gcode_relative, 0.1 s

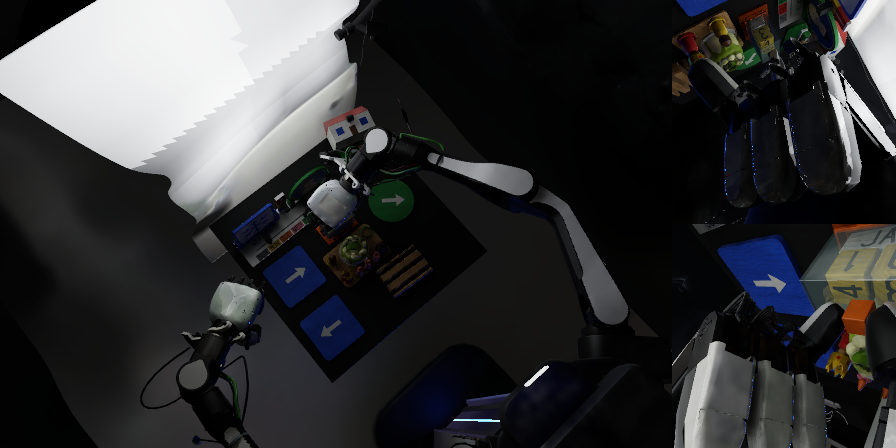R 510 -21 82, -42 4 -91, -8 -100 -1, 13, tips 40 91 66, 43 52 70, 23 74 5, 38 72 -9, 49 71 -26. L 440 271 160, -48 -39 -78, 63 -78 1, 18, tips 34 -95 73, 35 -49 74, 17 -76 7, 31 -76 -4, 42 -79 -24. Camera 215 248 1392, 21 -19 -96, -68 -74 0

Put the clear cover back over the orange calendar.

T1 G91 G1 X0.1 Y0.5 Z-2.1 A0.0 B0.0 C0.0 S0.0
T2 G91 G1 X0.0 Y0.0 Z0.0 A0.0 B0.0 C0.0 S21.3
